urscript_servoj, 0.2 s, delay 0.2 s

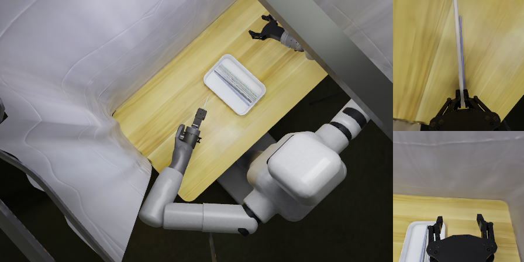R joints -9 65 14 -127 92 51 -35, 471 -325 332, 81 8 -58, 12 -99 2, 72. L joints -91 45 120 -110 -88 59 6, 326 168 88, 1 -5 -100, -90 -44 1, 7. Camera 295 177 1457, 3 -3 -100, -68 -73 0
servoj([-0.1590, 1.1299, 0.2502, -2.2139, 1.6040, 0.8896, -0.6151]) # right
rq_move(0) # right
servoj([-1.5870, 0.7771, 2.0978, -1.9153, -1.5371, 1.0352, 0.1041]) # left
rq_move(230) # left

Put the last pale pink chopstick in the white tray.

servoj([-1.5552, 0.7089, 2.0738, -1.9414, -1.9616, 0.8672, 0.4860]) # left
rq_move(255) # left
